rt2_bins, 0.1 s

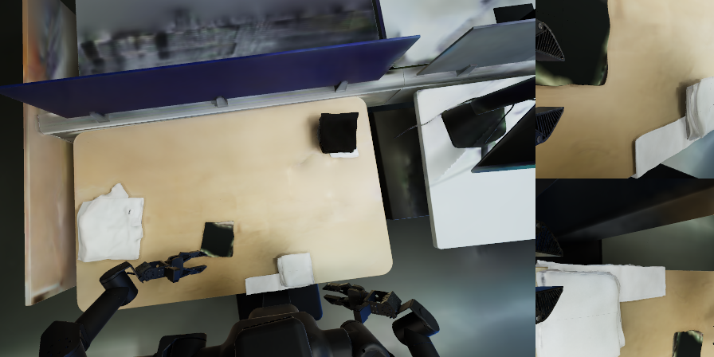R -14 -230 128, -2 74 -67, 100 3 0, 30. L 163 294 73, -10 -72 -68, -99 14 0, 47. Camera 398 -36 1131, 10 0 -100, -12 -99 -1

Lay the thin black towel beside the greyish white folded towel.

0 128 128 128 128 128 128 183 128 127 123 128 128 129 141
